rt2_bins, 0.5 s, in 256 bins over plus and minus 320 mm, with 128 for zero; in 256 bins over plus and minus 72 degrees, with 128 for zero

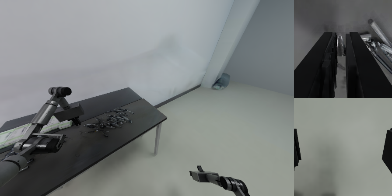R 530 -389 -291, 34 3 -94, 0 -100 -3, 72. L 760 559 49, -1 0 -100, 53 -85 0, 7. Base. Camera 331 1 588, 82 0 -57, 0 -100 -1

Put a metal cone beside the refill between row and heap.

0 128 128 128 128 128 128 1 118 139 134 128 128 127 240 128 128 128
